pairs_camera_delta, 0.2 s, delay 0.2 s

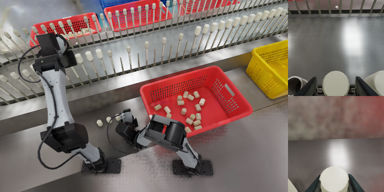R -103 111 926, -21 -61 76, 97 -24 7, 27. L -366 -176 727, -25 -30 92, 95 -27 16, 43. Camera 874, -2 -54 -84

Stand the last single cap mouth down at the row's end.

R: position x=-2 y=+4 z=+3 rotation rx=+1.1 ry=-1.1 rz=+1.3 grip=-4 | L: position x=+0 y=+1 z=+9 rotation rx=-0.7 ry=+0.8 rz=+0.0 grip=+1
